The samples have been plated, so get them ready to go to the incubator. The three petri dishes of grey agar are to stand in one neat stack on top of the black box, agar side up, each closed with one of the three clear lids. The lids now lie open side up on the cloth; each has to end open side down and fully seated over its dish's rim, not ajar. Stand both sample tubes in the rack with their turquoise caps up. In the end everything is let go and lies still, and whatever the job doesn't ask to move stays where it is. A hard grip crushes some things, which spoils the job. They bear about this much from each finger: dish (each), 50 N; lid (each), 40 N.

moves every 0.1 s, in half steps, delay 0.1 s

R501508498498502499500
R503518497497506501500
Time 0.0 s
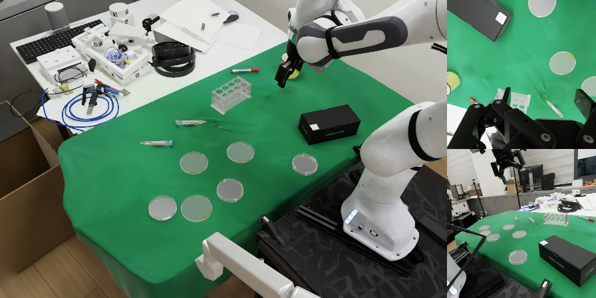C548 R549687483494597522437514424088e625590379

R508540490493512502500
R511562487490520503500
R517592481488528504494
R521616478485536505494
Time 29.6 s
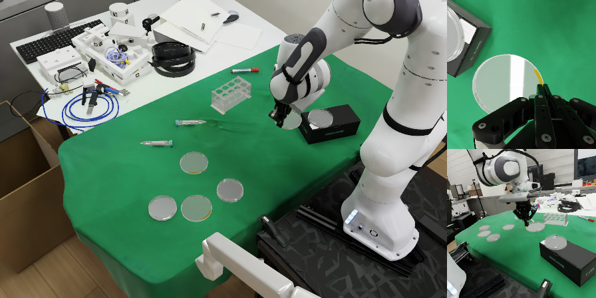C548 R553741491500600502430502429004e591589425

R562472530496546501497
R553476525494540500497
R560482529494542500497
R559488531496544501497
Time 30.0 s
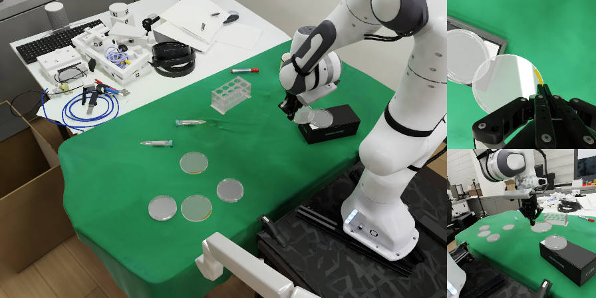C548 R562737496500600502418501443004e595588423

R553492531496540501497
R544506526496536501497
R533514522494532500497
R524522521494530500497
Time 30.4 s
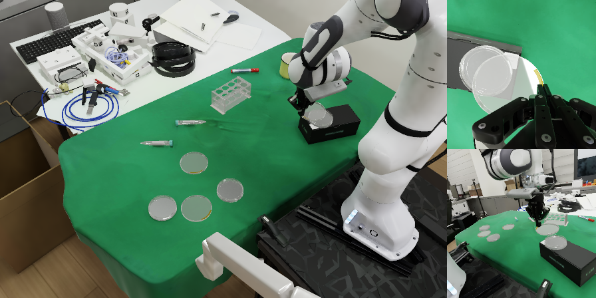C548 R570737500500600502410501456004e597588424

R519526519496526499497
R514526522496522499497
R507522524498518499497
R500524523498514499497
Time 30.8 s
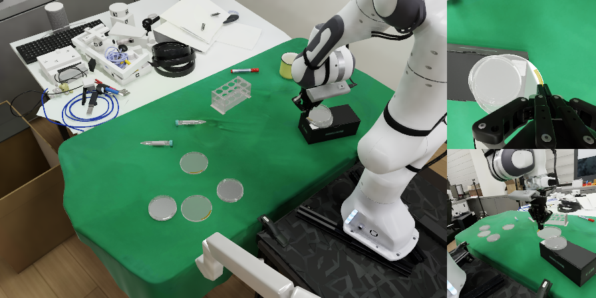C548 R574739500500600501406500465004e597588425

R496526522498512499497
R495528521498510499497
R495530521500510500497
R495526521500508500497
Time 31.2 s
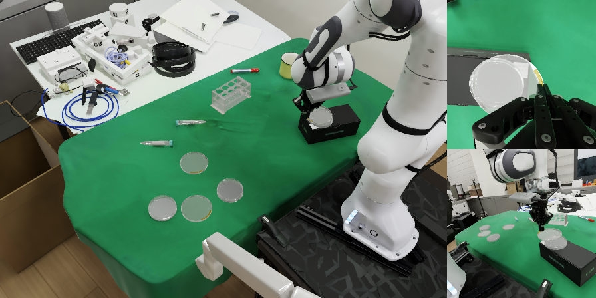C548 R575741501500600500405500468004e596589427

R493520521500506500497
R491516520
R491512520
R489510519
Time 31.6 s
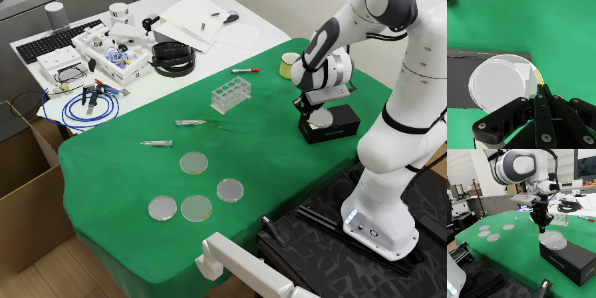C548 R575743501501600500405501468004e595590429

R490510518
R490510516
R492508510
R496506505
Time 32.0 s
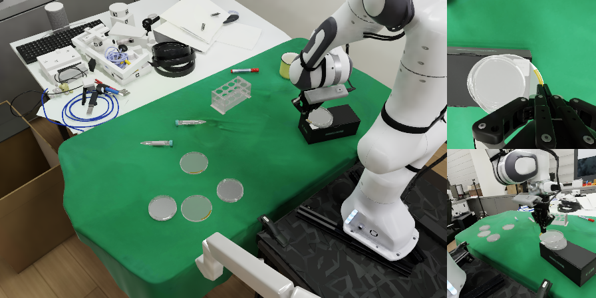C548 R575743503500600501405500470004e594590430

hold
hold
R499496497
R501496498
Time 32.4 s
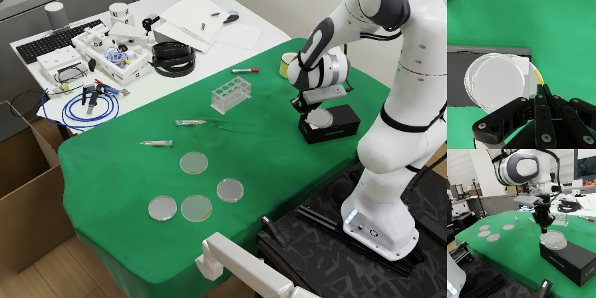C548 R574744504500600500404501471004e593591432

R501496498
R503496499
R503496499
R503496499
R503496499
R501496498
R501496498
R501496496
R501498496
R501498496
R502500494
R502500494
R502502494
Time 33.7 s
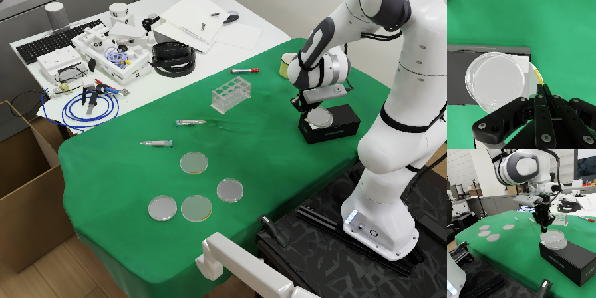C548 R574744504500600501404500470004e593591432

R501504496
R501504498500500500520
R500502500500500500520
R499502502500500500519
